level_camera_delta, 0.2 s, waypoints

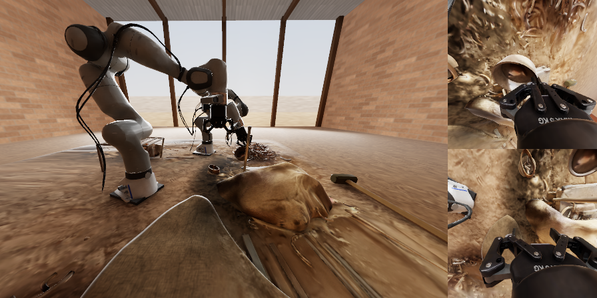R -27 130 615, -1 100 0, 98 1 19, 87. L 175 246 874, 42 90 -7, 90 -41 14, 9. Camera 426, 0 27 96, 100 0 0

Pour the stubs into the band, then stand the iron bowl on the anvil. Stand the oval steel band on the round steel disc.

R500500500500500500501 L526508489488501517491
